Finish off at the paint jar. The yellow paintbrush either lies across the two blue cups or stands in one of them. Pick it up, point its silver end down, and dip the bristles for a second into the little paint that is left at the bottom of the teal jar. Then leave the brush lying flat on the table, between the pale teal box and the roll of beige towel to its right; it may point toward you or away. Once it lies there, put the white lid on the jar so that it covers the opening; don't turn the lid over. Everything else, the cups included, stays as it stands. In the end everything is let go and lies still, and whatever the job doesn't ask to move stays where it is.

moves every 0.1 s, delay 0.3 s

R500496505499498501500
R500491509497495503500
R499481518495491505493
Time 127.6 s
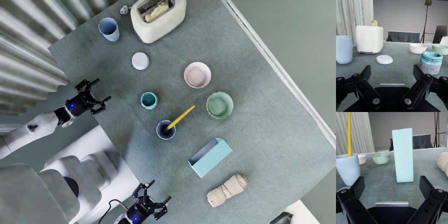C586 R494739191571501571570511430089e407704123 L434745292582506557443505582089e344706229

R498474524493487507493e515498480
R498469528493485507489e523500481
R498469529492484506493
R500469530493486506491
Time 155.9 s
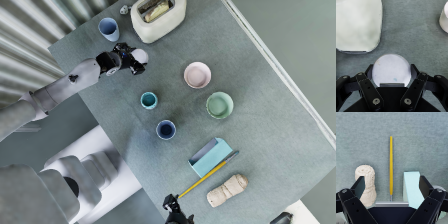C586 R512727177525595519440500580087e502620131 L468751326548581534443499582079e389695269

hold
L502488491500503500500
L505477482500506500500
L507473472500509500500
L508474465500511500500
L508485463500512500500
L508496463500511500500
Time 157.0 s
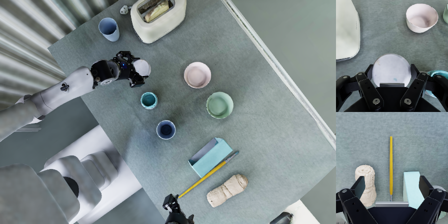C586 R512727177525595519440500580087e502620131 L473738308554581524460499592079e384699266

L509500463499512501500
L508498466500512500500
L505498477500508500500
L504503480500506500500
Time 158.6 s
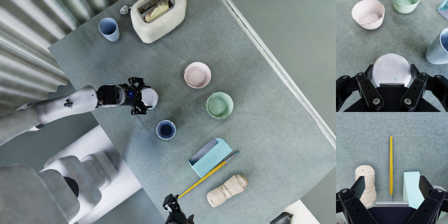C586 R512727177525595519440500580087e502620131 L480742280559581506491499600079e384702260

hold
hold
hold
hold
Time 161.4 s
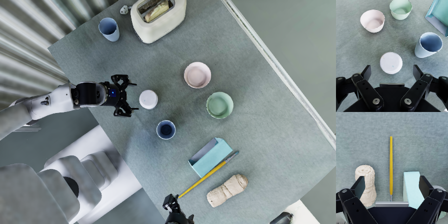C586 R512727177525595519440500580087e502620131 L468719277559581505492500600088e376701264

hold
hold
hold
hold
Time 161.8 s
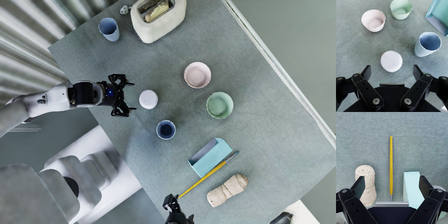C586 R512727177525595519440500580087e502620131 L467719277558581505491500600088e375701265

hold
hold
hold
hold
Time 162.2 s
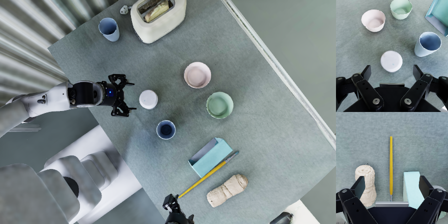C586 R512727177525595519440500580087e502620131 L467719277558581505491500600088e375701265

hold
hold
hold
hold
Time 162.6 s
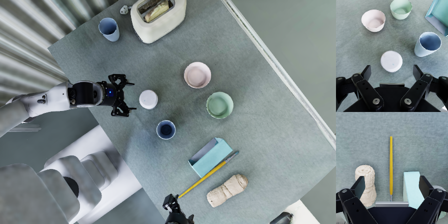C586 R512727177525595519440500580087e502620131 L467719277559581505491500600088e375701266

done
